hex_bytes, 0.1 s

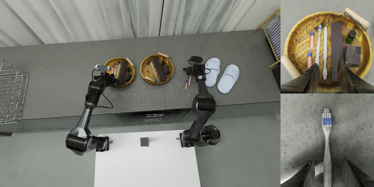R 343 1001 510, 12 92 37, 95 0 -30, 33. L -210 841 418, 12 72 68, 98 0 -17, 21. Camera 1017, -3 94 33, 100 3 0

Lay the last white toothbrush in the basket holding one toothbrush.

7FB806808800800800ACE800800800800800800CB6
